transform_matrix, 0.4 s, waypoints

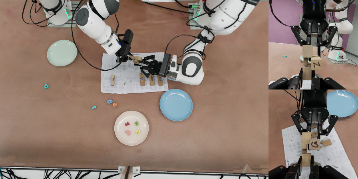R 414 -3 204, 1 51 -86, 96 -24 -14, 20. L 436 35 177, -27 -96 -2, -95 27 14, 20. Camera 876 25 1043, -31 0 -95, -1 100 0
right matrix: 0.280 0.960 0.006 0.414 0.827 -0.245 0.506 -0.003 0.487 -0.137 -0.863 0.204; gripper: 0.020
left matrix: 0.127 -0.954 -0.272 0.436 -0.059 0.267 -0.962 0.035 0.990 0.138 -0.023 0.177; gripper: 0.020

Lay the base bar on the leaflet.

right matrix: 0.277 0.961 0.018 0.384 0.826 -0.248 0.507 0.008 0.491 -0.126 -0.862 0.208; gripper: 0.000
left matrix: 0.127 -0.954 -0.273 0.436 -0.058 0.267 -0.962 0.035 0.990 0.138 -0.022 0.177; gripper: 0.000
